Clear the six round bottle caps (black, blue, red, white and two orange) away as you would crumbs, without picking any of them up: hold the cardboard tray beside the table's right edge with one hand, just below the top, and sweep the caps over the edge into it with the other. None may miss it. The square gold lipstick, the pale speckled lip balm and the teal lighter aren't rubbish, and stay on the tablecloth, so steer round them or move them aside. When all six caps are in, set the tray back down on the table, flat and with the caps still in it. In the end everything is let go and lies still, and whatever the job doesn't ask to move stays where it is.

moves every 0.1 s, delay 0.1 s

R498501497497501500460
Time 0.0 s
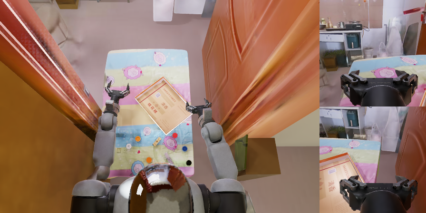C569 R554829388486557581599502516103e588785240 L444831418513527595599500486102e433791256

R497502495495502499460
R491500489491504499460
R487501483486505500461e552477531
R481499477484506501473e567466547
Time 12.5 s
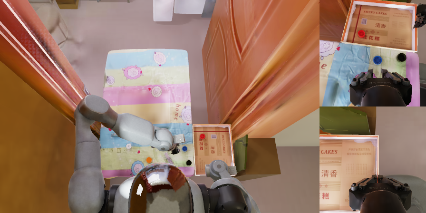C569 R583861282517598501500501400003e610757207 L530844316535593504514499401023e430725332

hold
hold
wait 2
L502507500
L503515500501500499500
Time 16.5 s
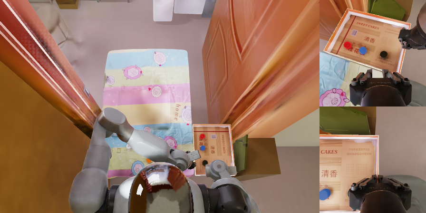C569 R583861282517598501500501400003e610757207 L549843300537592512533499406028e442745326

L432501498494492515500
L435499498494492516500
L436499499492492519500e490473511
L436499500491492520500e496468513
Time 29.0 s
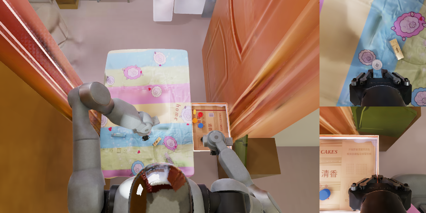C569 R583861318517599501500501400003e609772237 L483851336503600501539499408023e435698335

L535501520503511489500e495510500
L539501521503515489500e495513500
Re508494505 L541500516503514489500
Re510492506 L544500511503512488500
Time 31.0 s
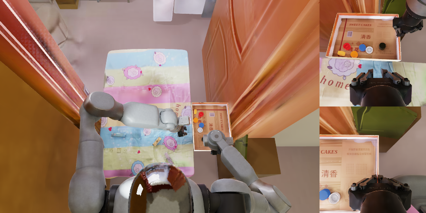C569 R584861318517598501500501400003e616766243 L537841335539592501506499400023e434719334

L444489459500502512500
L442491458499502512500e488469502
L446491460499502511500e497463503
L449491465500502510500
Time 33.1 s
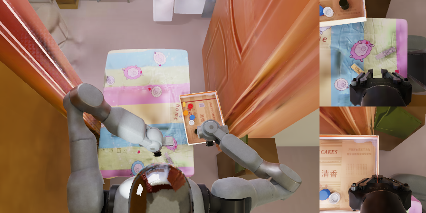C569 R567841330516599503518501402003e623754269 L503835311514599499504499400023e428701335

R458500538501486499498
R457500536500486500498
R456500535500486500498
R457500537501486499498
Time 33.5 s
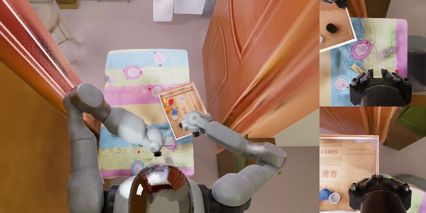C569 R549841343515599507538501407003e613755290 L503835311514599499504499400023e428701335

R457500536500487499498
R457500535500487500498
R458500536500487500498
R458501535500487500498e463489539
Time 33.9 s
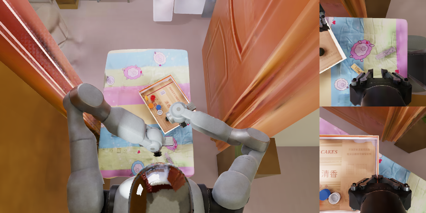C569 R530841356513599510556501417003e599755305 L503835311514599499504499400023e428701335

R470511525500491500498e473487531
R487520518501495498498
R499523506
R500519501
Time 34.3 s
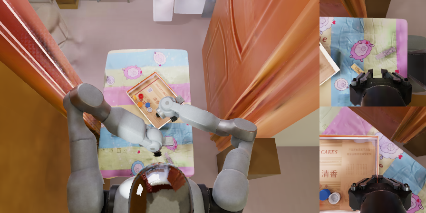C569 R521846363512599512563501422003e590753313 L503835311514599499504499400023e428701335

R502513500e499492507
R502510499e500488509
R503503502
R503502501
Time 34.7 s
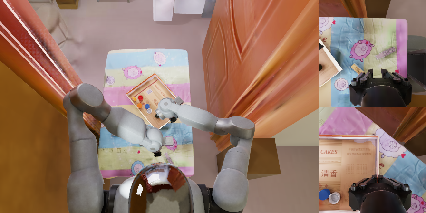C569 R521850363512599511563501422003e589752315 L503835311514599499504499400023e428701335

R503502501
R503502501
R503502501
R503502501
R503502500
R503502500
R503502501
R503502501
R503502500
R503502500
R503502501
R503502501500500500534
R503502500500500500534
R503502499500501499527
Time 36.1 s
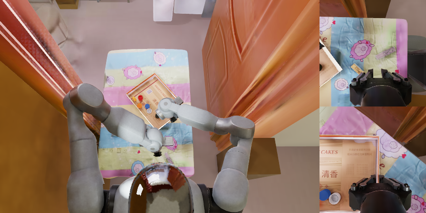C569 R521850364512599512563501422026e589751315 L503835311514599499504499400023e428701335

R500501499500500500510
hold
hold
hold
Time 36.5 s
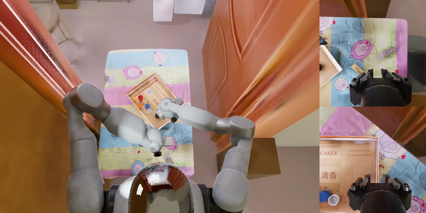C569 R522850364513598512563501422036e589751315 L503835311514599499504499400023e428701335

hold
R498491498
R497482498
R495468499
R494460499e505477512
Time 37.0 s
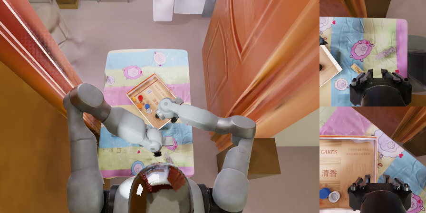C569 R521844362513599511563500422036e590749316 L503835311514599499504499400023e428701335

R494463500e504476513
R496471501
R499485500
R500494500
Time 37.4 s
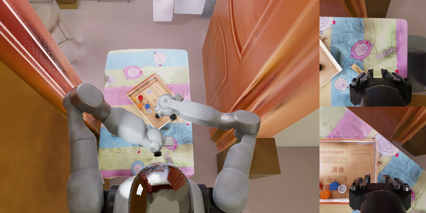C569 R519833361512599512563501423036e592743319 L503835311514599499504499400023e428701335

hold
hold
hold
hold
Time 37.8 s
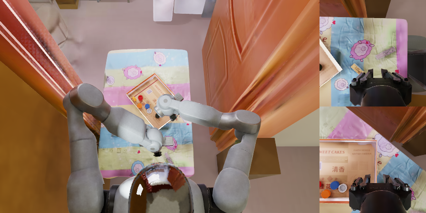C569 R519833361512599512563501422036e592742319 L503835311514599499504499400023e428701335

hold
hold
hold
hold
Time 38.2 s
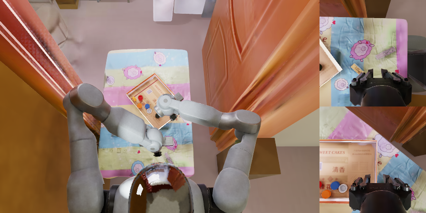C569 R519833362512599512563501422036e592742319 L503835311514599499504499400023e428701335

hold
hold
hold
hold
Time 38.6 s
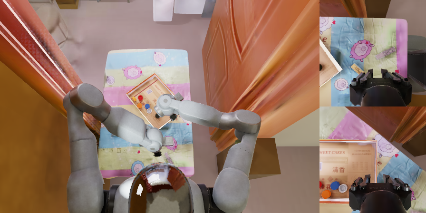C569 R519833362512599512563501422036e592742319 L503835311514599499504499400023e428701335

hold
hold
hold
hold
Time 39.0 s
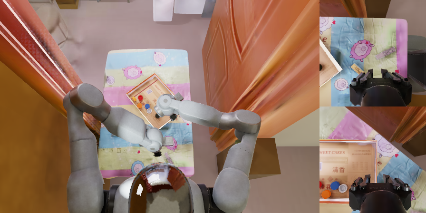C569 R519833362512599512563501422036e592742319 L503835311514599499504499400023e428701335

done
